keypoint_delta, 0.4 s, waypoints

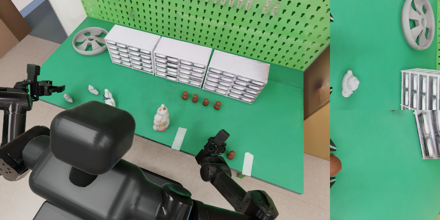R 307 1003 376, 57 62 54, 69 0 -73, 35. L -601 853 655, 29 64 71, 93 -1 -37, 81. Camera 1040, 0 87 50, 100 0 0

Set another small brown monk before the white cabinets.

R501485501524500475476499526 L500500500504500498496500502
